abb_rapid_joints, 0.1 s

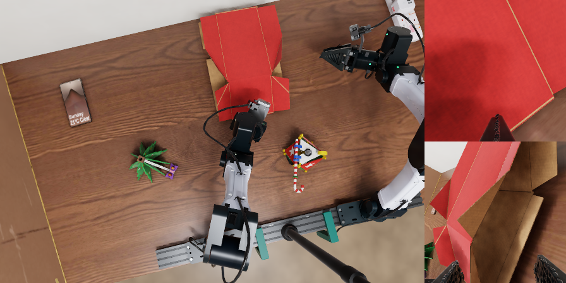R joints -12 120 78 1 -65 13, 506 -211 155, 51 80 -31, 40 -54 -74, 46. L joints -26 100 46 14 12 9, 390 37 81, 60 -50 -62, -64 -77 0, 0. Camera 209 220 1043, 12 -3 -99, -23 -97 0
T_ROB_R: MoveAbsJ [-11.9,119.9,77.6,1.2,-64.6,13.3], vmax, fine, tool0;
T_ROB_R: g_MoveTo 46.2;
T_ROB_L: MoveAbsJ [-26.3,100.2,46.4,14.2,12.0,9.2], vmax, fine, tool0;
T_ROB_L: g_MoveTo 0.0;

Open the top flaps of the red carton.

T_ROB_R: MoveAbsJ [-9.5,124.8,84.4,9.7,-61.5,30.6], vmax, fine, tool0;
T_ROB_R: g_MoveTo 46.9;
